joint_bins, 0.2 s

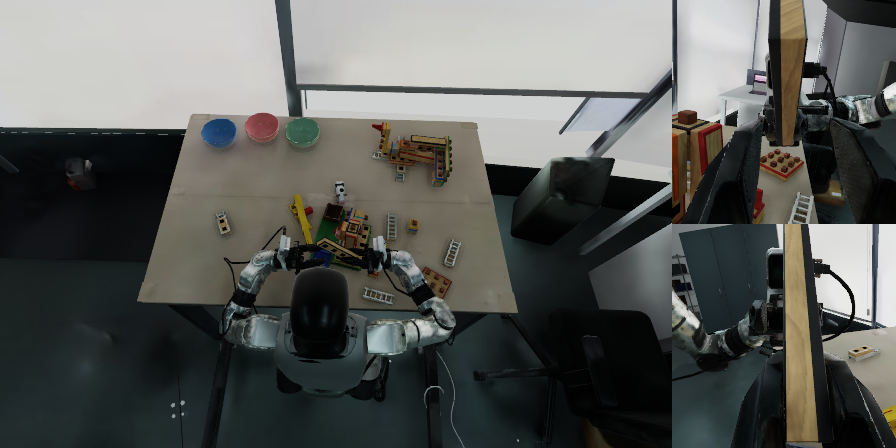R joints -27 -55 27 -10 72 0 62, 231 -39 205, -1 98 21, 99 4 -14, 16. L joints -19 36 -3 -23 -59 25 -55, 225 21 225, 8 -95 30, -99 -3 14, 38. Camera -180 -18 1139, 48 0 -88, 4 -100 2

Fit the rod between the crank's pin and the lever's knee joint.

129 127 127 127 128 128 127 0 121 119 120 126 133 129 140 116
